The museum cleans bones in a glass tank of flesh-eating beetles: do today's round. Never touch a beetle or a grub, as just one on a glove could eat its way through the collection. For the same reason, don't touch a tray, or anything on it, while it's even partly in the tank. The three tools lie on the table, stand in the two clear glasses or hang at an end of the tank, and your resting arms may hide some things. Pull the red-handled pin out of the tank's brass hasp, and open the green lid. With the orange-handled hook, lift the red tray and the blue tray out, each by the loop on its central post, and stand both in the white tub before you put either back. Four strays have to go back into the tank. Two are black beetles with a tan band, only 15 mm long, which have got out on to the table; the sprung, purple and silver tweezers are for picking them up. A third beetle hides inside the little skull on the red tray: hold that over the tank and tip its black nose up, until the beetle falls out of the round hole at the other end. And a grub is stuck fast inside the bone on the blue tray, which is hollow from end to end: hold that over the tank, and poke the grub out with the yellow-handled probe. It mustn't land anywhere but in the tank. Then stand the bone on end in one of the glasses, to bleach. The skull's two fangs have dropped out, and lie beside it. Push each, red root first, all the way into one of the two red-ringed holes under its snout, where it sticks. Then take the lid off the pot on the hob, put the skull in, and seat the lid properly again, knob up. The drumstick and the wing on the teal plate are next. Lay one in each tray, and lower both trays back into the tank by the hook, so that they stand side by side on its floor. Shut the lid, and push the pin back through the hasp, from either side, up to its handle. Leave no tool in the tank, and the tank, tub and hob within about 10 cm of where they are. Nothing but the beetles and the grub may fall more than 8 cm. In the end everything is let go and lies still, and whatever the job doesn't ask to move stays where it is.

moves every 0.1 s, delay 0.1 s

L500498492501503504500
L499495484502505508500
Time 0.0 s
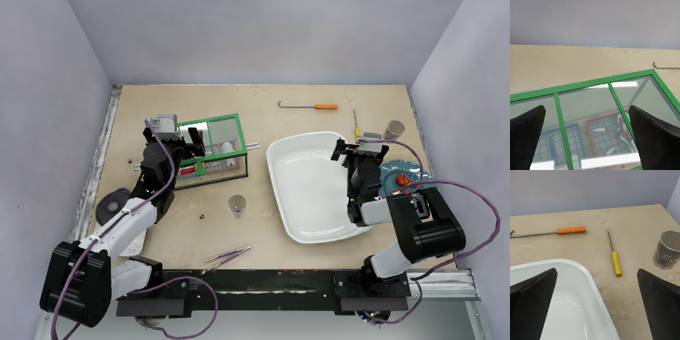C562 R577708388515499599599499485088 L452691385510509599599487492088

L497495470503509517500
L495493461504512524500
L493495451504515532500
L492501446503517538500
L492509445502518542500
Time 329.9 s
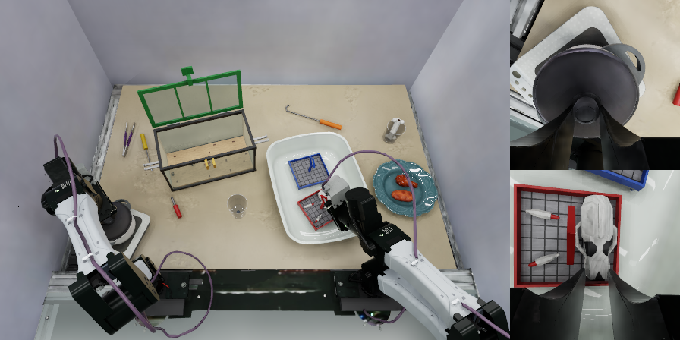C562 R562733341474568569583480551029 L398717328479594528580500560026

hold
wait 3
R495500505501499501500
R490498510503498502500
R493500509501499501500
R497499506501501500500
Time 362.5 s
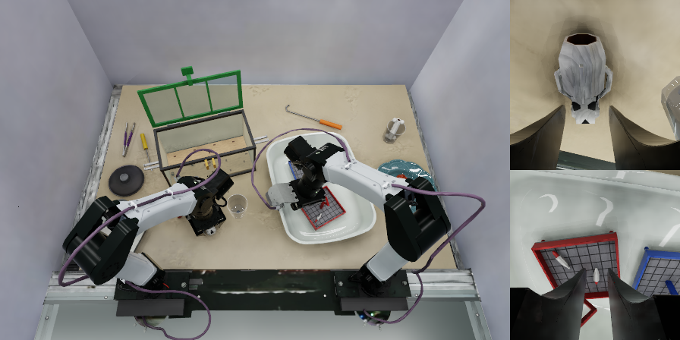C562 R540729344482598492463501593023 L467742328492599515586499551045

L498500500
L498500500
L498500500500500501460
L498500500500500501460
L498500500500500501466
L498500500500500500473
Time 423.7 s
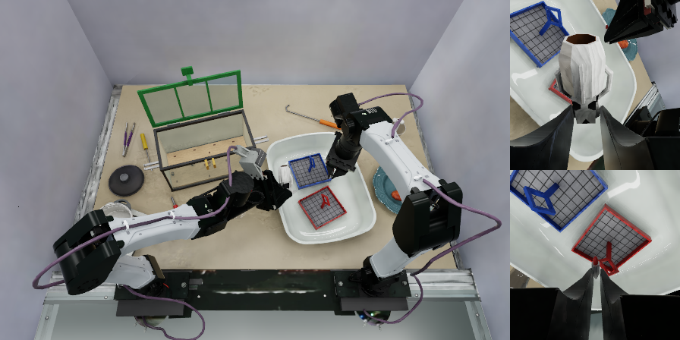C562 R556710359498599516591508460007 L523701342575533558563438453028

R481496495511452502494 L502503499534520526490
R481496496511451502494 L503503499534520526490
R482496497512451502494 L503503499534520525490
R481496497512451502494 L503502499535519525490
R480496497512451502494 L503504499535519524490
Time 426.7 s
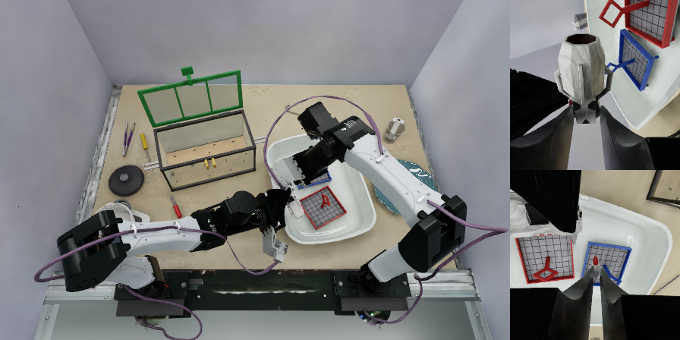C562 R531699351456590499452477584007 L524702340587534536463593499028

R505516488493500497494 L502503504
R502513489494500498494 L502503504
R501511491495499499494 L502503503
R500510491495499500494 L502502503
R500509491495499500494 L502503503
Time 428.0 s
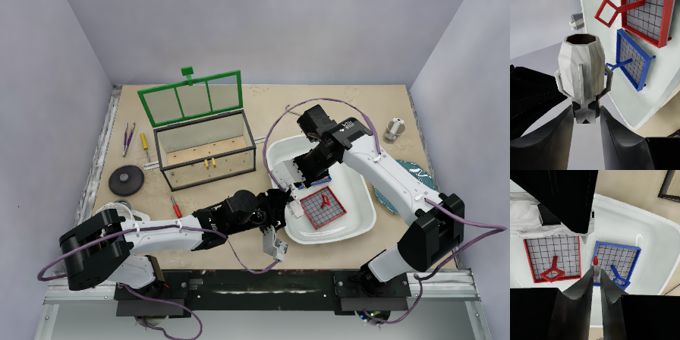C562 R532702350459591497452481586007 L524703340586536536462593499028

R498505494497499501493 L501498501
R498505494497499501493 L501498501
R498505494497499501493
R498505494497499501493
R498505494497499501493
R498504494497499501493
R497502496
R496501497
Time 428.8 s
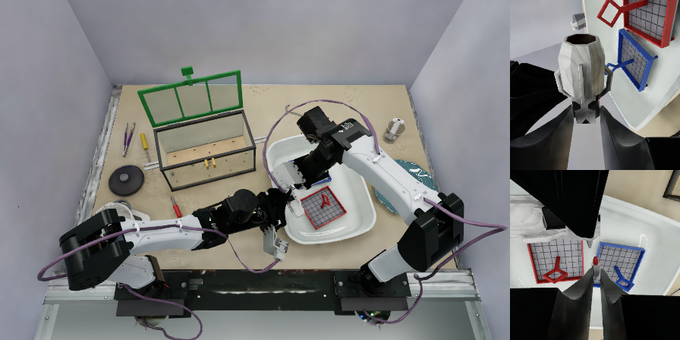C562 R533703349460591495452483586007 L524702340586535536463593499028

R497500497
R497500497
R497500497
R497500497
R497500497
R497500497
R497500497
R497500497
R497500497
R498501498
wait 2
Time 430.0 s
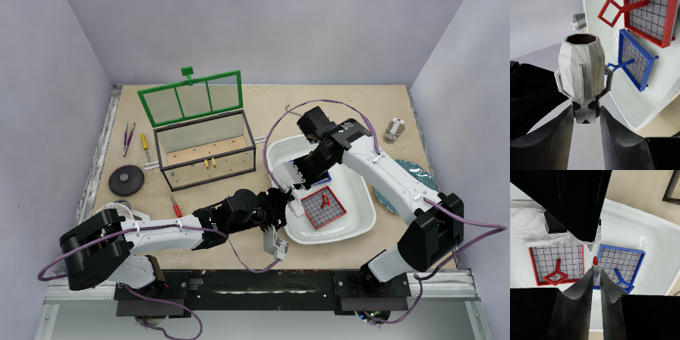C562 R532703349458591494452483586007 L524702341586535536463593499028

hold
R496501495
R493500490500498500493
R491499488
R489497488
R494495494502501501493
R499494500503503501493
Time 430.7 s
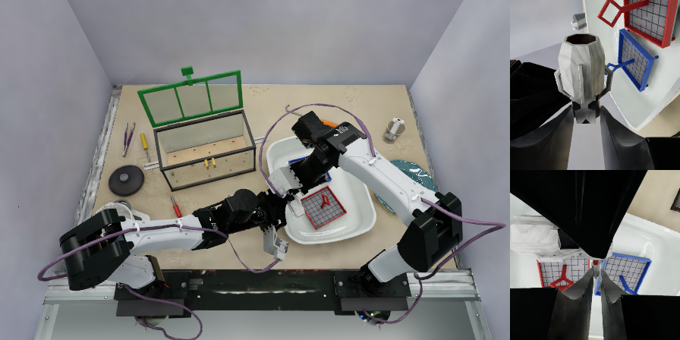C562 R530705345460591490450487585007 L524702341586535536463593499028

R501492503503503502493
R500491504504502502493
R500491504504501502493
R499491504504501502493
R499491504505501502493
R499491504505501502493
R499491504505501502493
R499491504505501502493
R499491504505501502493
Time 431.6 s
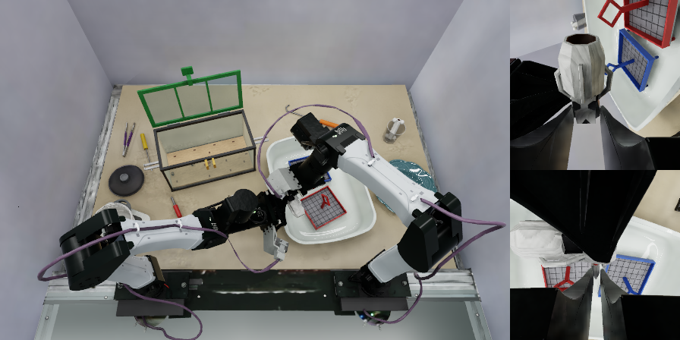C562 R530705344460591490451488586007 L524702341586535536463593499028

R499492504504501502493
R500495504503501501493
R500496504503500501493
R499496504503500501493
R499496504503500501493
R499496504503500501493
R499496504503500501493
R499496504503500501493
R499496504503500501493
R499496503
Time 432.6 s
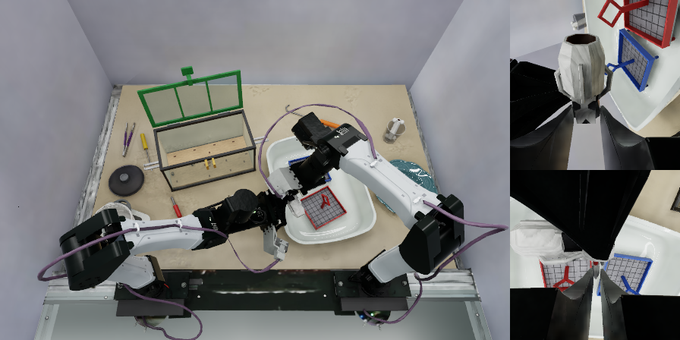C562 R530704344459591492451486586007 L524702341586535536463593499028

R500496502
R500498502
R501499502
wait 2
R498497500
R495494499501498499493
R497494501501499499493
R499494503501501499493
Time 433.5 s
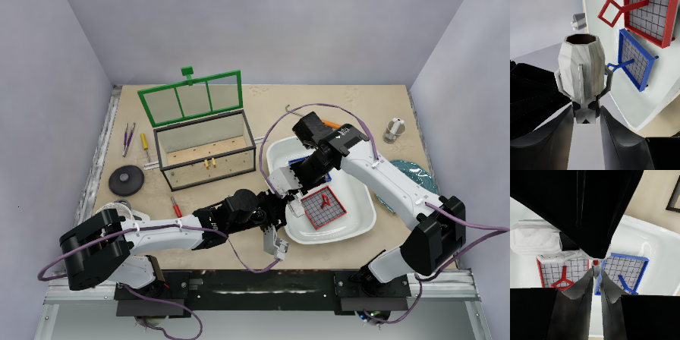C562 R530703345458590493451484586007 L524702341586535536463593499028

R501496502
R501497501
R501497501
R501497501
R501497501
R501497501
R501498501
hold
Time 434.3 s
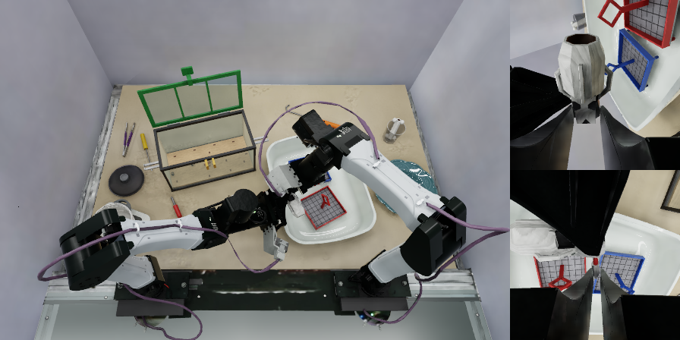C562 R529701346457590495452482586007 L524702341586535536463593499028

R501502499
R501502499
R500502499
R500502499
R500503499
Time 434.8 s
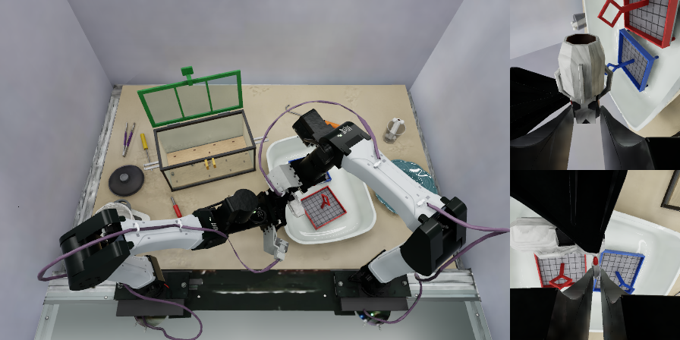C562 R530701346458591495452483586007 L524702341586535536463593499028

R500503500
R499503500
R499503500
R499503500
R499503500
R499503500
R499502500
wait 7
R498501497500499500493
R496502496500498500493
R497502497
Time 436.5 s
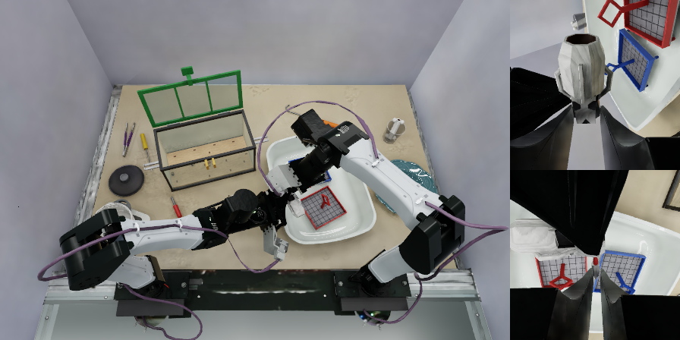C562 R529702345459591494452484586007 L524702341586535536463593499028

R500502500500500501493
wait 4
R499501499
R498501498498500502493
R495500496497500504493
R494500495496499505493
R491499493495499506493
R489498491495498508493
R489498491495498507493
R490499492495498507493
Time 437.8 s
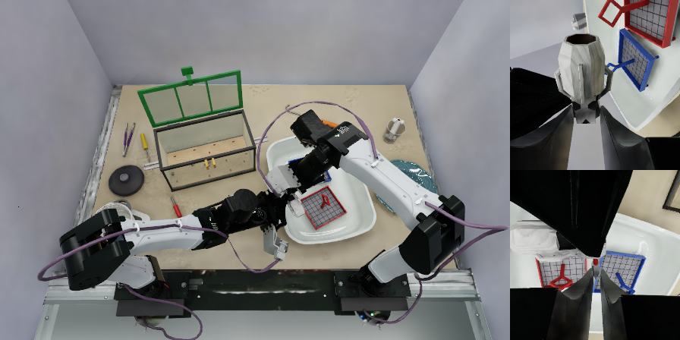C562 R529702345459591494452484586007 L524702341586535536463593499028

R488498490495498506493
R485497489495498506493
R483496487495498506493
R481495486496498507493
R481495486496497507494
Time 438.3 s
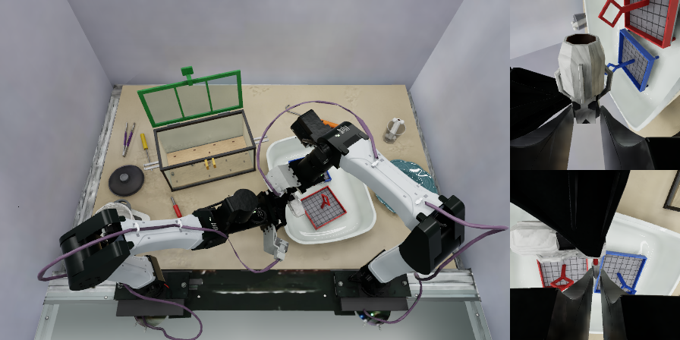C562 R529702345458591494453484587007 L524702341586535536463593499028

R481495486496496507494
R481495487496496507494
R481495487496496507494
R481494487496495507494
R481494487496495508494
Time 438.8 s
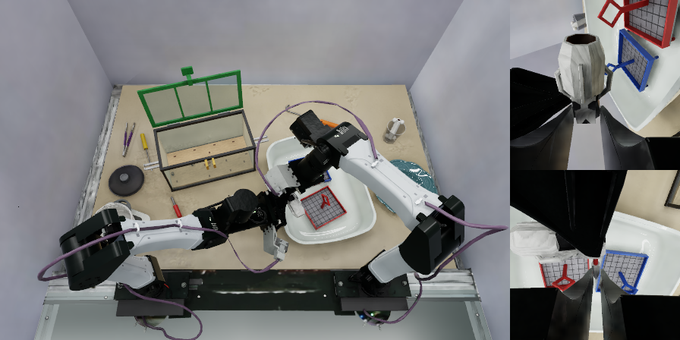C562 R529702345459591495454485588007 L524702341586535536463593498028

R481494487496495508494
R481494487496495508494
R481494487496495508494
R481494487496495508494
R481494487496495508494
R481495487496495508494
R482494487496495508494
R500500500500500500494
hold
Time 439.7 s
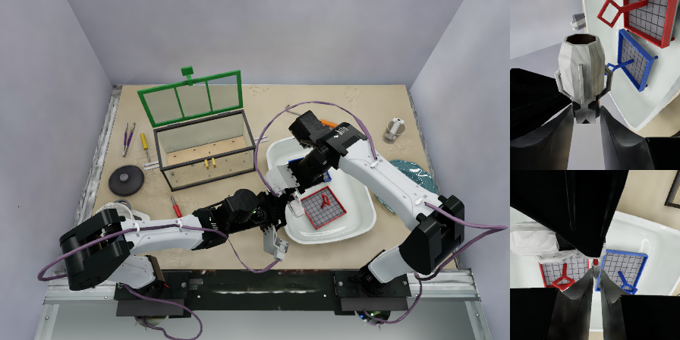C562 R529702345460591495454484587007 L524702341586535536463593498028

hold
hold
hold
R500500500
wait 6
R502502501
R504504503500501500494
R504504502
R503504501500500500494
R503504501
R503504501
R505504504
R506504504502501498494
R507504504502501498494
R507504504502501498494
R507504504502501497494
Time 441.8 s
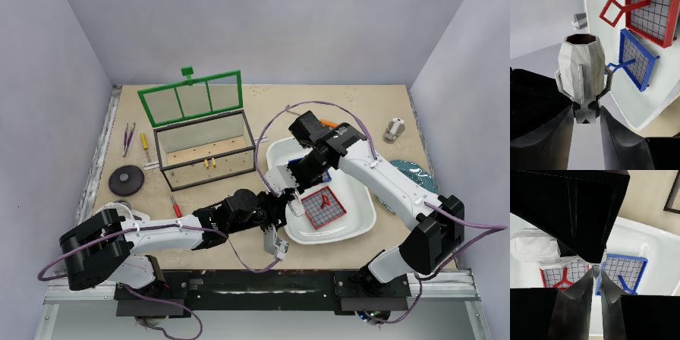C562 R528702344458590494454485587007 L524702341587535536463593499028

R507504504502501497494
R507504504502501497494
R507504504502501497494
R507504504502501497494
R507504504502501497494
R507504504502501497494
R507503504502501497494
R507502504502501497494
R507501504502501498494
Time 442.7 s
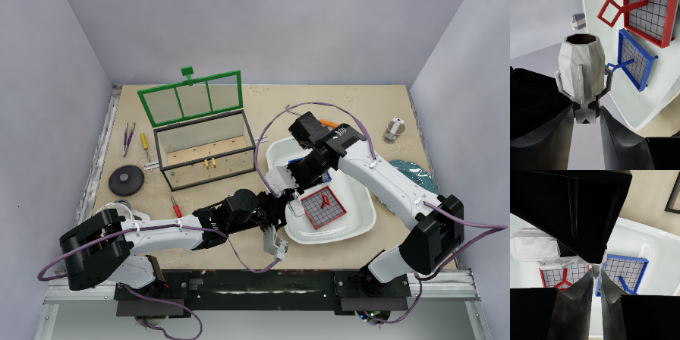C562 R528703344458590493453485587007 L524702341586535536463593498028

R506501504
R506500503
R506500503
R506499503
R506499503
R505499503
R505499503
R506499503
R506499503
R506499503
R506499503
R506499503
R505499503
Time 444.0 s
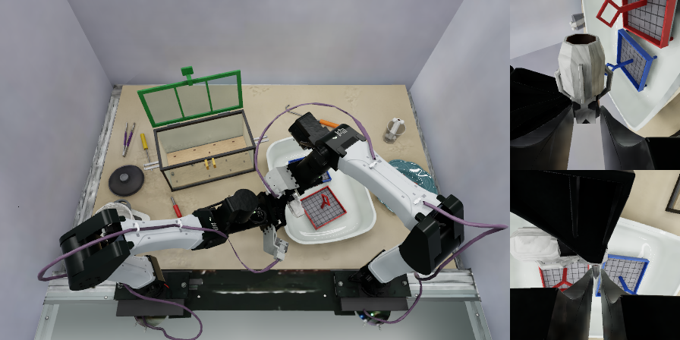C562 R528703344458591493453485587007 L524702341586536536462593498028

R504499502
R503499502
R503499501
R502499501
R502499501
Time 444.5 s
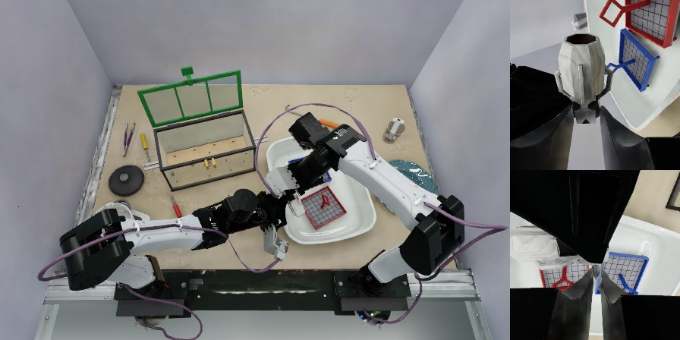C562 R529703345459591495453484587007 L524702341587535536463593499028

R502499501
R502499501
R502499501
R502498502
R502498502
R502498502
R501498501
R501498501
R501498501
R501498501
R499491505503500501493
R497484508506500503493
R496484508505500503493
R496485507505500503493
R498494503502500501493
R501503498499500499493
R501504498
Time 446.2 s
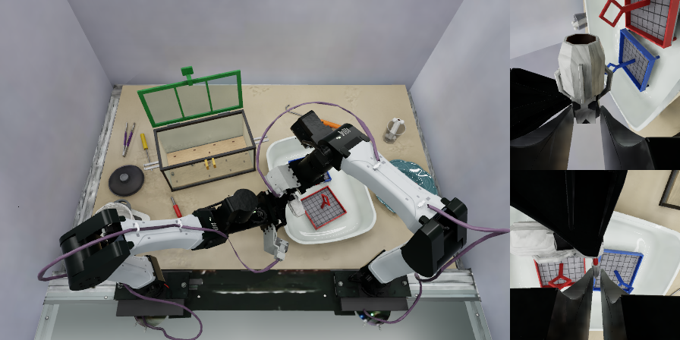C562 R529701346458591497453481586007 L524702341587535536463593499028

R501504498
R501503498
R500502499
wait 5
L500499500500500499490
L501497500501499499490
L501498500
L501497501
L501497500
L501498500
L501497500
L501497500
L501497500
L501498500
L501498500
L501498500
L501498500
L501497500
L501498500
L501498500
L501497500
L501497500
L501497500
L501498500
L501498500
L501498500
L501497500
L501498500
L501498500
L500498501
L500498501
L500498501
L501498500
L501498500
L500498501
L500498501
L500498501
L501498500
L501498500
L500498501
L500498501
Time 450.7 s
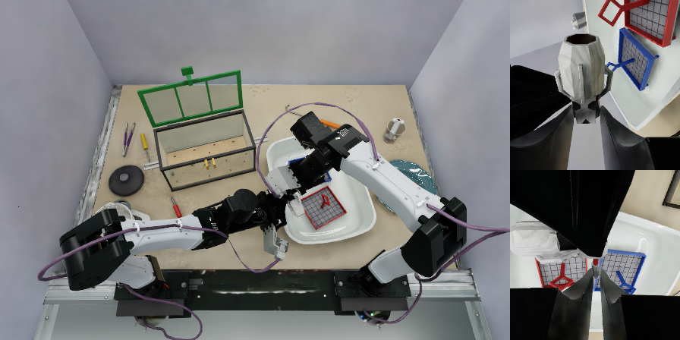C562 R529702345459591496453482587007 L524702341586535537463593499028

L500498501
L501498500
L501498500
R499499499 L501498500
R498499499499500501493
R497499498498500502493
R496498496498499503493
R493498495497499505493
R492497493496498506493
R492497493496499506493
R493497494497499505493
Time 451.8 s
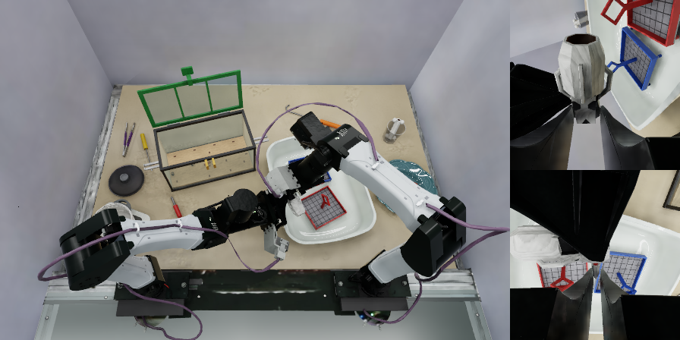C562 R529702345458591495453483587007 L524701341586534537464593499028

R492496493497499504493
R491496493497499504493
R491496493497499504493
R492496494497499504493
R492496494497499504493
R492496494497499504493
R492496494497499504493
R492496494497499504493
R492496494498499504493
R493496494498499504493
R493496495498499504494
R494496496498499503494
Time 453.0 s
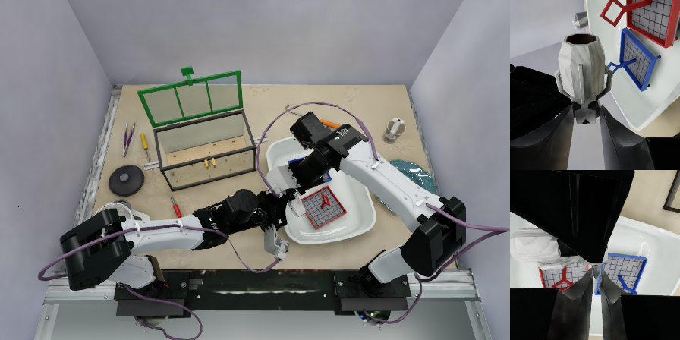C562 R528702345458590495454483587007 L525702341587534537464593499028

R494496495498499503494
R494496496499499503494
R494496496499499503494
R494496496499498503494
R494496496499498503494
R494496496499498503494
R494496496499498503494
R494496496499498503494
R494496496499498503494
R493495494499498503494
R492494493499498503494
R491494493499499503494
R491493493
R493494494
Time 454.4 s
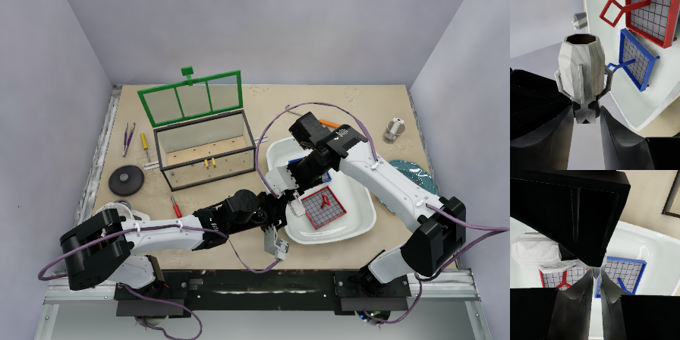C562 R527702344456590494453484587007 L525702340586535537463593499028

R493494495
R493494495
R493494495
R493494495
R493494495
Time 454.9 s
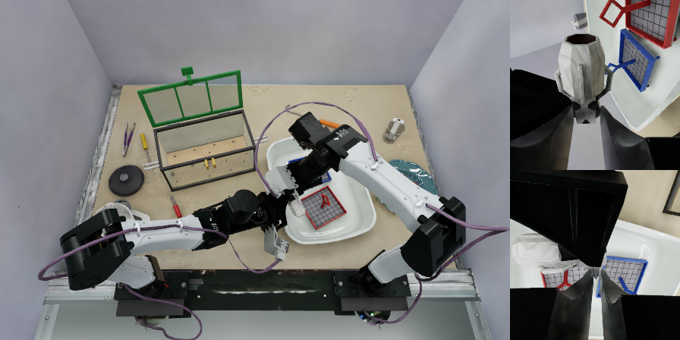C562 R527702344457590494454484588007 L525702340586535537463593499028

R493494495
R493494495500498503493
R493494495499498503493
R493495495499498503493
R493495495499498503493
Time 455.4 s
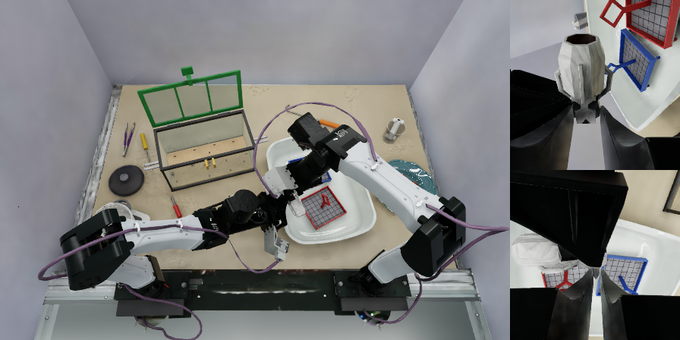C562 R527701344458590495454484588007 L525702340587534537464593499028

R493495495499498503493
R493495495499498503493
R491495494499498503493
R490494493499498504493
R490495493499498504493
R490495493499498504493
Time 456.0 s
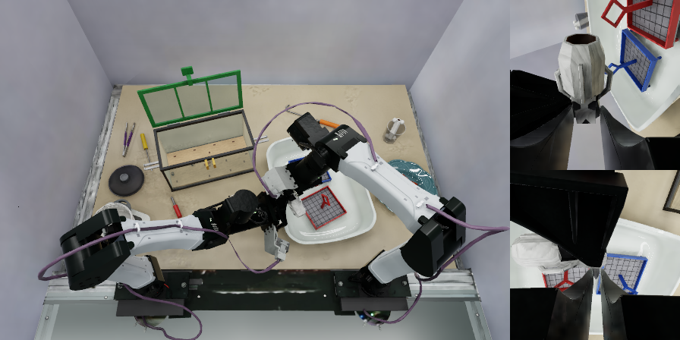C562 R527701344458591495455484588007 L525701340587534537464593499028

R490495493499497504493
R490495493498497505493
R490495493498497505493
R490494493498497505493
R490494493498497505493
R490494493498497505493
R489494493498497505493
R489495493498497505493
R489495494498497505493
R489495493498497505493
R489495493498497505493
R493497496498497505493
R498499498498497505493
R497499498498497505514
R497499497498497505511
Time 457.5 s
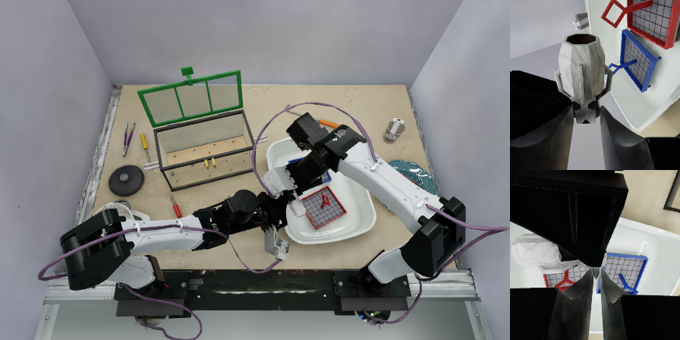C562 R528701344459591495455484588007 L525701340587534536464593499028

R497499497498498505510
R500499500500499503500
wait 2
R505496502
R510492504
R515488506
